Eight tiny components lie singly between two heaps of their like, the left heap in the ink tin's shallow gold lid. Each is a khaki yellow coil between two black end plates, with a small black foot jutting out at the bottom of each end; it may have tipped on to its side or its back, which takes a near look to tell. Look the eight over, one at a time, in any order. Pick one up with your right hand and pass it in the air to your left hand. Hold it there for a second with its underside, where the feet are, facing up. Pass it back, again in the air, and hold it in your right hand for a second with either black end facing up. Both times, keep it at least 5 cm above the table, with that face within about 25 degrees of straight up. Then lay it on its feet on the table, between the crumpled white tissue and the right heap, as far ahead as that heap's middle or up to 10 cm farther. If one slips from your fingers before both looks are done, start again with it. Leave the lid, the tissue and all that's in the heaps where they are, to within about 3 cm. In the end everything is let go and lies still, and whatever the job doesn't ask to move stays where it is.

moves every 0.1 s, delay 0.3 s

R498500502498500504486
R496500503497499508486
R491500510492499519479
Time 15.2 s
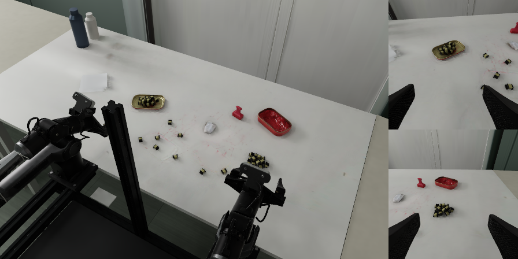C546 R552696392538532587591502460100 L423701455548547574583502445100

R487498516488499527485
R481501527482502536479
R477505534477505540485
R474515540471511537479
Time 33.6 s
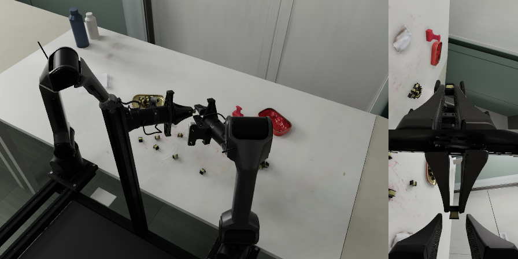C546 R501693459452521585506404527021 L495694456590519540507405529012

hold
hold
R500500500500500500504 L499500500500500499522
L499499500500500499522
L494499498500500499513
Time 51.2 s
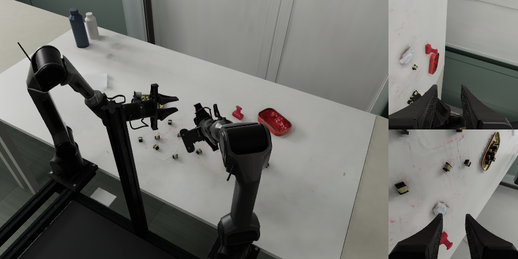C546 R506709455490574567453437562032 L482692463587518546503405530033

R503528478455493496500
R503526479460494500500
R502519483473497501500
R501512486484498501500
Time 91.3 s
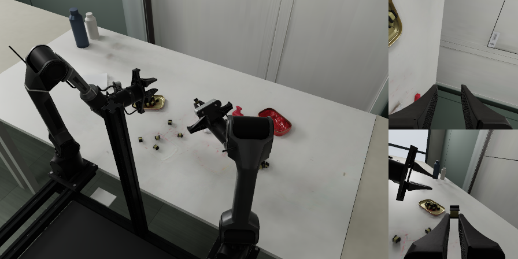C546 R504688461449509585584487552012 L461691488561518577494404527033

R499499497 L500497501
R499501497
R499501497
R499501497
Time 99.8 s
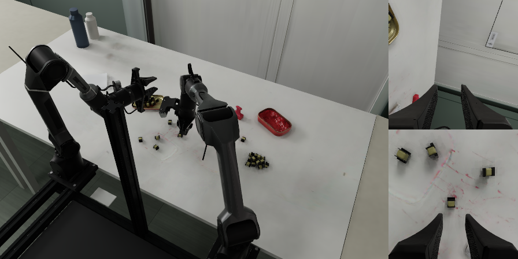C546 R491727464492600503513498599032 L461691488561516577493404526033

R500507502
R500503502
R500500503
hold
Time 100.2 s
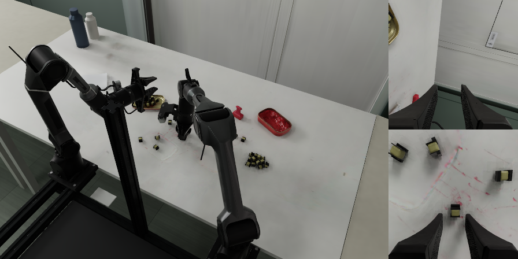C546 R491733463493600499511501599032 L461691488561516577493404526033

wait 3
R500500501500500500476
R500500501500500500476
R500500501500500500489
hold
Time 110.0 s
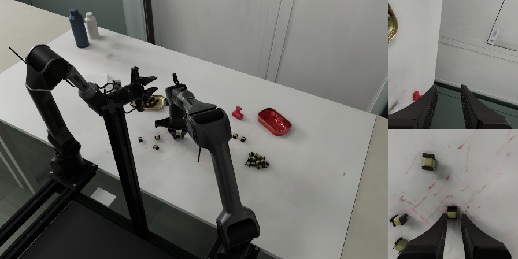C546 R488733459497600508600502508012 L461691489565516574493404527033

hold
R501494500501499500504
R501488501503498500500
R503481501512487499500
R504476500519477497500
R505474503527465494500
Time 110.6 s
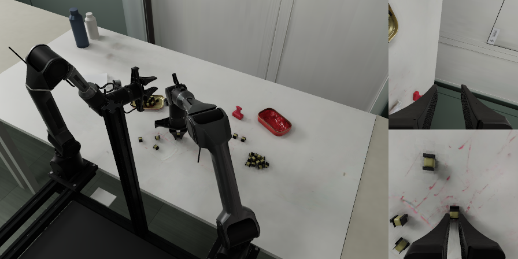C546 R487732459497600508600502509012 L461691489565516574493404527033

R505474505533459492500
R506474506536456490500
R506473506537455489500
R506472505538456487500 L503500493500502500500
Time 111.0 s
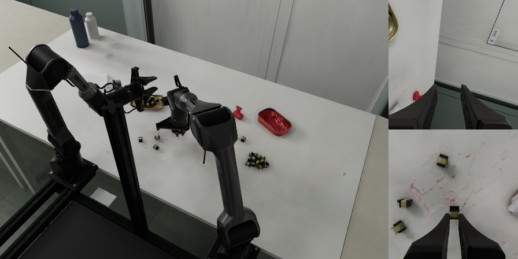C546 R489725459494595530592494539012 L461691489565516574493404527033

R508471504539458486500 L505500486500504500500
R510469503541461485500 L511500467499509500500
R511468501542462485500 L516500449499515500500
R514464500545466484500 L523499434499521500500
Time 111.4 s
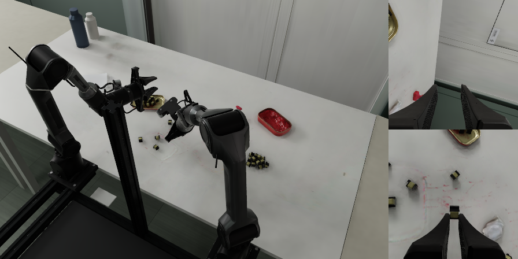C546 R491717461482579559561462570012 L462691488566516573493404527033

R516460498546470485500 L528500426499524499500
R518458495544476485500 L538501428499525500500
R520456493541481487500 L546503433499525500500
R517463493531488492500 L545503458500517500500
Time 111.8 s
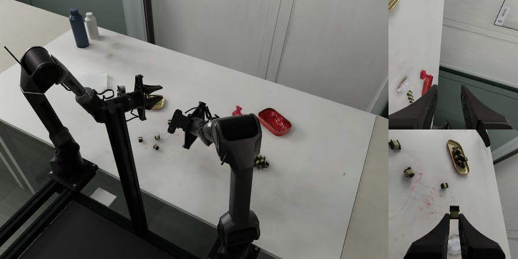C546 R495707462464551578524424561012 L471691470580517557499404529033

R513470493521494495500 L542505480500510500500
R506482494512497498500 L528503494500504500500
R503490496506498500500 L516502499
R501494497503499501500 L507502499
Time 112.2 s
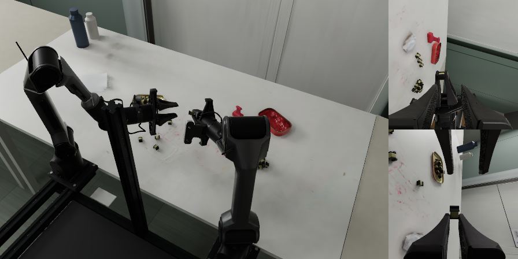C546 R501695461454525585506405531012 L486692454591517537506405529033

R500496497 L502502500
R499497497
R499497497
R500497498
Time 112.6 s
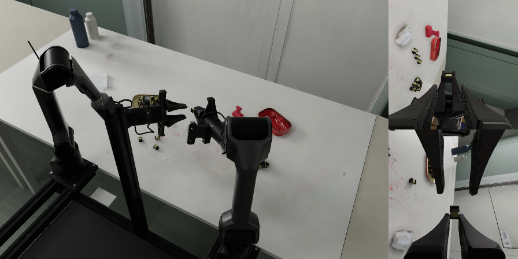C546 R502693461454522586505404528012 L490692454592517536506405529033

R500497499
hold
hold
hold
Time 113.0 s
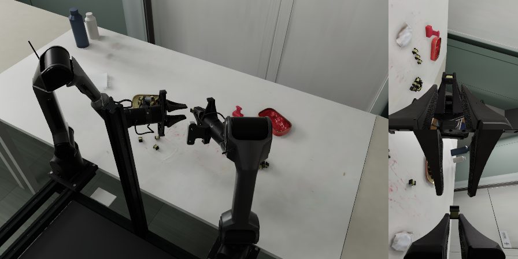C546 R501693460454521586506404527012 L490692454592517536506405529033

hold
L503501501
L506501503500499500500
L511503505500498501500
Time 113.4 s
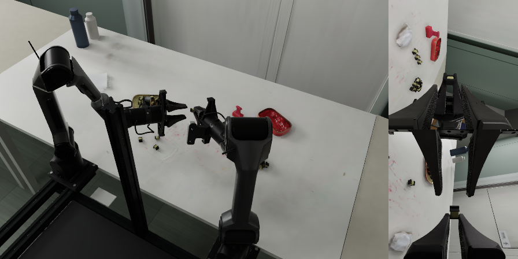C546 R501692460453521586506404527012 L490692454592517536506405529033

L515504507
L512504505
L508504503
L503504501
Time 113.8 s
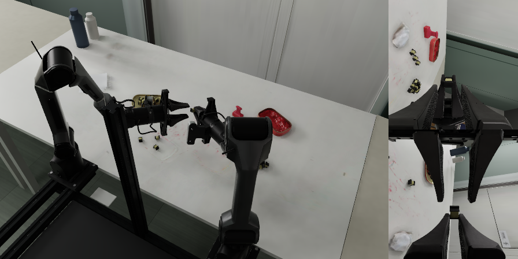C546 R501692460453521586506404527012 L494692456591516538505404529033

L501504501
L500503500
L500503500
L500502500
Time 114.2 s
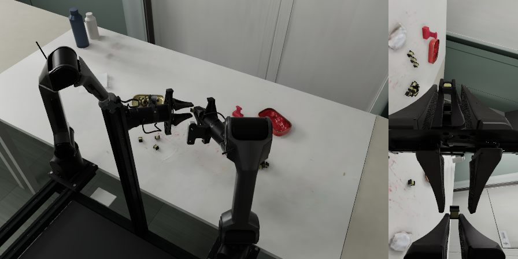C546 R501692460453521586506404527012 L495693457591516538505404529033

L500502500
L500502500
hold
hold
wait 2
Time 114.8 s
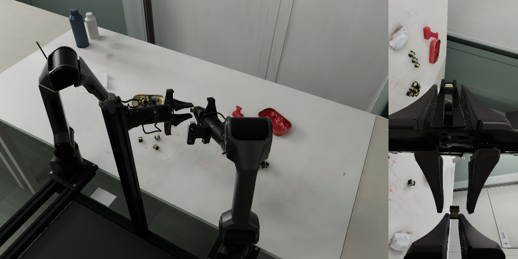C546 R501692460453521586506404527012 L495693457591517538506404529033

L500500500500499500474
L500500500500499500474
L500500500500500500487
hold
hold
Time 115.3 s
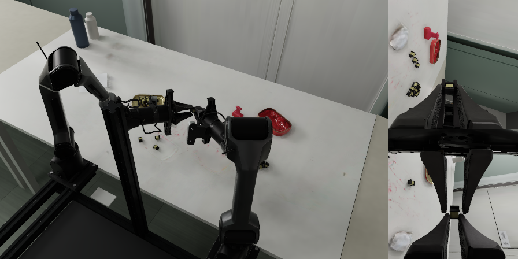C546 R501692460453521586506404526012 L496693457591517538506405529012

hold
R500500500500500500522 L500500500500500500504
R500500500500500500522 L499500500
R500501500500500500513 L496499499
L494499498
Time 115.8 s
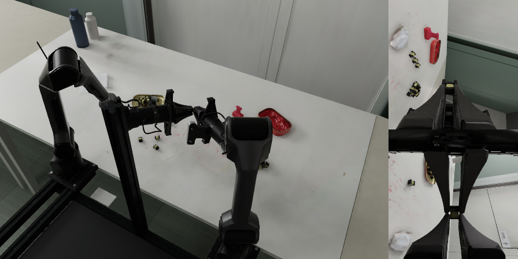C546 R501692460453521586506404526021 L496693457591517538506405529012

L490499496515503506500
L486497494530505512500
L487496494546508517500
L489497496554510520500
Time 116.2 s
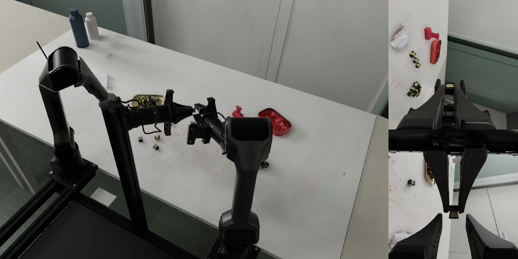C546 R501692460453521586506404526034 L495694456591518538508404526012

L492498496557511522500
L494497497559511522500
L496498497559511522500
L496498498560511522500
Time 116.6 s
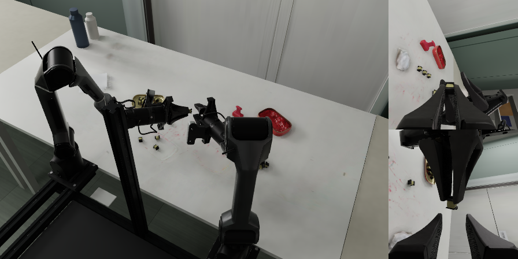C546 R501692460453520586506404526034 L492692455591518537529409472012

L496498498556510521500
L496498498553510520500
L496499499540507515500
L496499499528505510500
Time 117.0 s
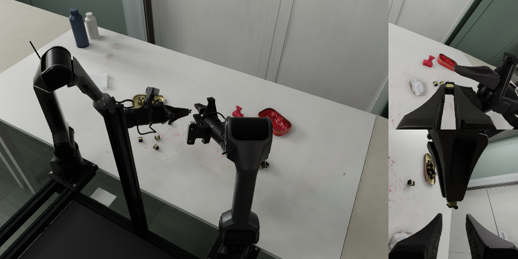C546 R501692460453520586506404526034 L492691454592518536540456420012

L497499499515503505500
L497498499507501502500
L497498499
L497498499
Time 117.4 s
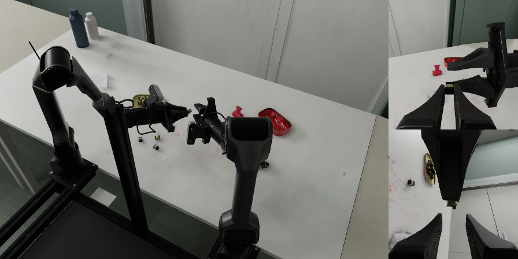C546 R501692460453520586506404526034 L492691453592518535537494407012

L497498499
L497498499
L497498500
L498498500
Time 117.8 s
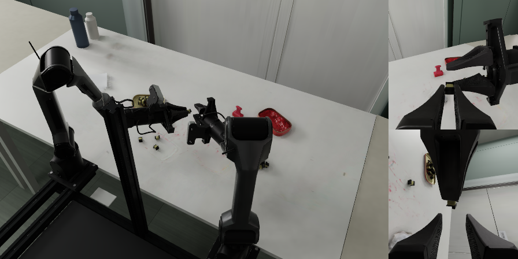C546 R501692460453520586506404526034 L492691453592518535536496407012

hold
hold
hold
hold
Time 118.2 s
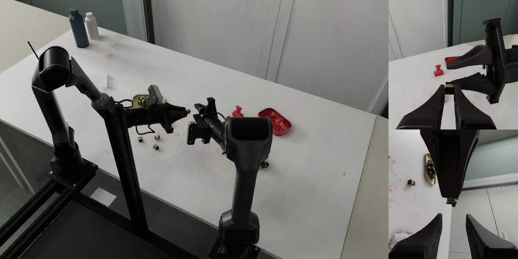C546 R501692460453521586506404526034 L491691453592518535536496407012

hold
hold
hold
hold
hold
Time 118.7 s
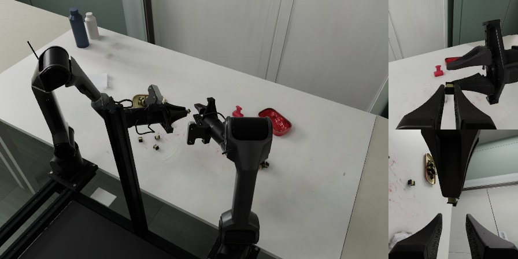C546 R501692460453521586506404526034 L491691453592518535536496407012

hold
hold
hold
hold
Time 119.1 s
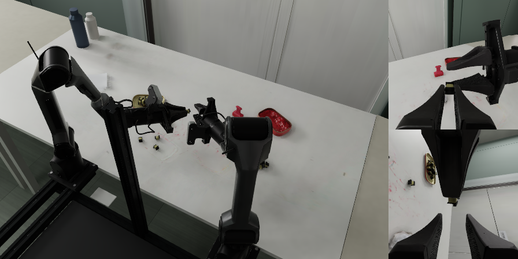C546 R501692460453521586506404526034 L491691453592518535536496407012

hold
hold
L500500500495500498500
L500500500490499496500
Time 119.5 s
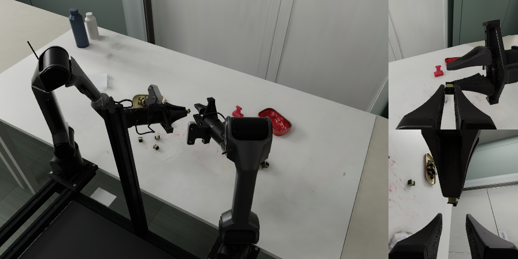C546 R501692460453521586506404526034 L491691453592518535536496407012

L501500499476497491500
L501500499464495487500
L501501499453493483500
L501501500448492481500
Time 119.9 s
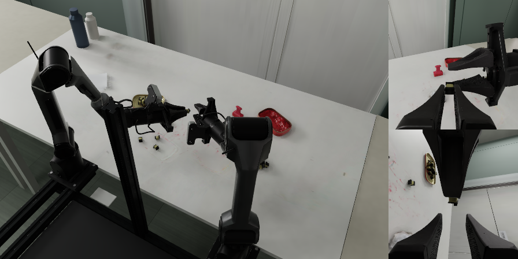C546 R501692460453521586506404526034 L491691453592517536538485409012

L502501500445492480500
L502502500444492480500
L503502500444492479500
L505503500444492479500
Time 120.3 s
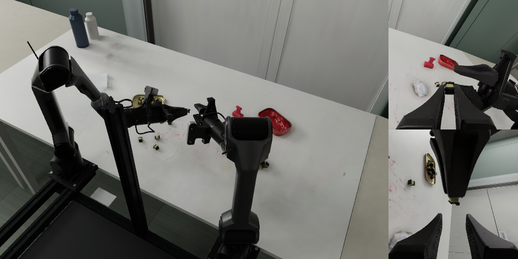C546 R501692460453521586506404526034 L491691454592517536538433436012

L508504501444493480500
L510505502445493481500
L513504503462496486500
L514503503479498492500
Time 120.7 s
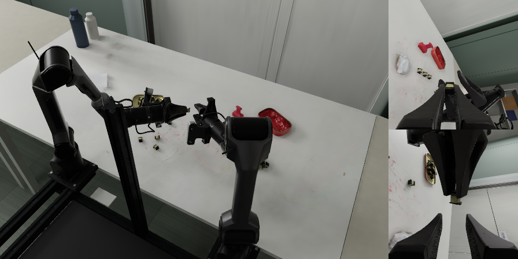C546 R501692460453521586506404526034 L491692455592516536520402495012

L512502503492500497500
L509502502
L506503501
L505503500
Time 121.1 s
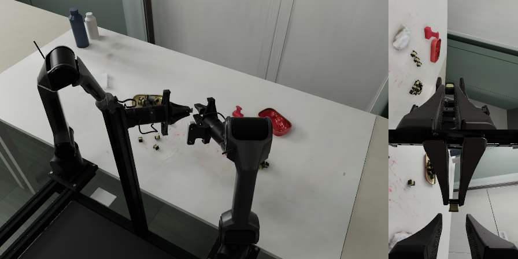C546 R501692460453521586506404526034 L494693456592516536506404529012

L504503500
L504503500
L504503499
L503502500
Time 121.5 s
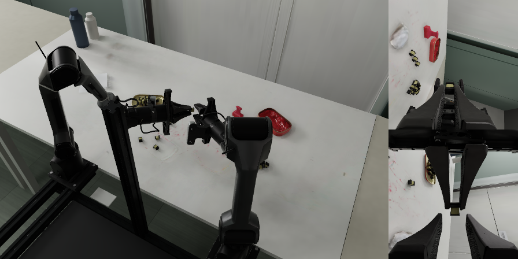C546 R501692460453521586506404526034 L494693457592516536505405529012

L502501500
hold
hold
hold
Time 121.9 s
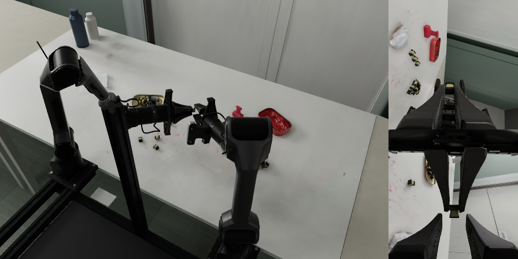C546 R501692460453521586506404526034 L495693457592516535506404529012

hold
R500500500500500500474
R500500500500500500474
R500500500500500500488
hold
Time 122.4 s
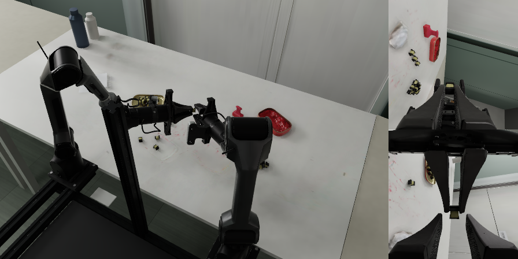C546 R501692460453521586506404526021 L495693457592516535506404529012

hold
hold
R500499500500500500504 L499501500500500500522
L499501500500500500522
